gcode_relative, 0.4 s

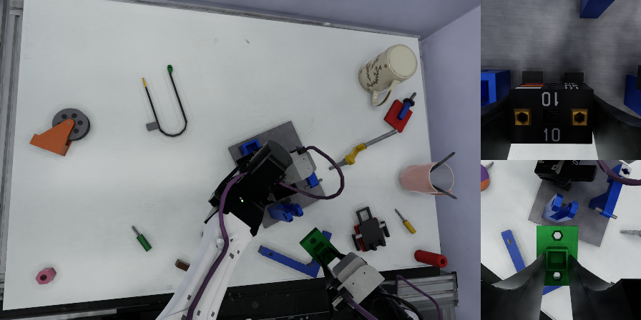R 177 -83 210, 64 37 -68, 67 -70 25, 22. L 341 -15 47, 28 -63 -73, -90 -43 3, 68. Camera 297 199 700, 12 -23 -97, -2 -97 23

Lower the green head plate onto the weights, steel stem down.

T1 G91 G1 X0.0 Y0.0 Z0.0 A0.0 B0.0 C0.0 S0.0
T2 G91 G1 X0.3 Y0.6 Z1.2 A0.4 B-0.1 C-0.1 S27.6
